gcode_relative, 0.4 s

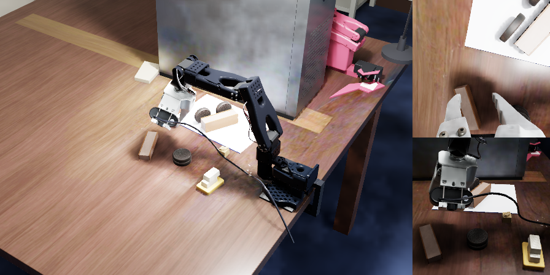R 286 -4 69, 23 -10 -97, -96 -17 -21, 38. Camera -382 822 833, 45 -65 -62, -82 -57 0

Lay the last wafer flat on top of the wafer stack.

G91 G1 X9.4 Y32.9 Z-6.5 A-0.9 B-0.7 C10.8 S39.7
